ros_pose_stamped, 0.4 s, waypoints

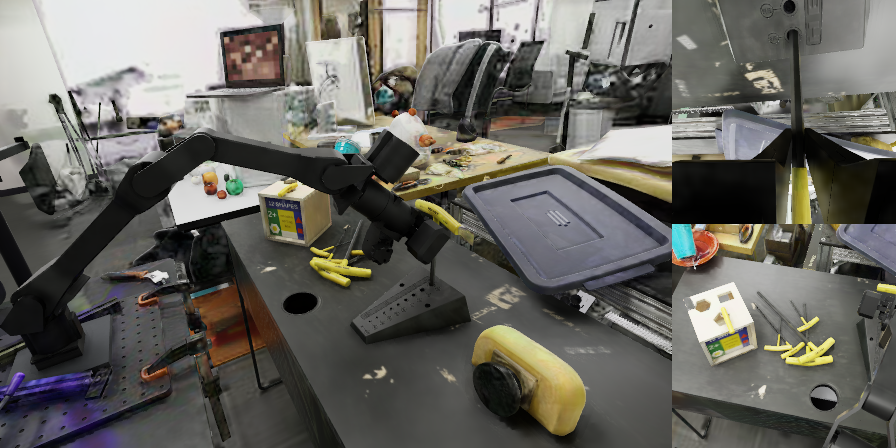R 626 -203 138, 73 -14 -67, 20 98 0, 7. Camera 212 -640 464, 41 81 -43, 87 -48 -8
pose: {position: {x: 0.6263, y: -0.2025, z: 0.1385}, orientation: {x: 0.091, y: 0.909, z: -0.038, w: 0.405}}
gripper: {position: 0.0068}

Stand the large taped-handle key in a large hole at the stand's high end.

pose: {position: {x: 0.6263, y: -0.2025, z: 0.1290}, orientation: {x: 0.091, y: 0.909, z: -0.039, w: 0.405}}
gripper: {position: 0.0000}
